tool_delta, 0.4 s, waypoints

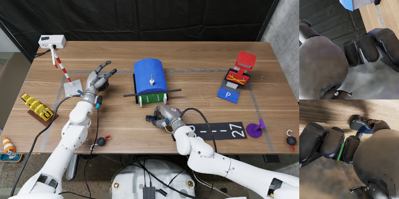R 24 848 426, -33 94 9, -30 -2 -96, 21, tips -78 -148 222, -77 -179 223, -38 -138 130, -17 -140 127, 0 -150 119. L -171 714 619, 90 -7 42, -35 44 83, 95, tips -69 119 218, -73 232 216, -22 148 125, -2 150 121, 15 159 110. Camera 869, 0 85 53, 100 0 0

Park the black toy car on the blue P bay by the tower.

R591413414508498512479t500500500
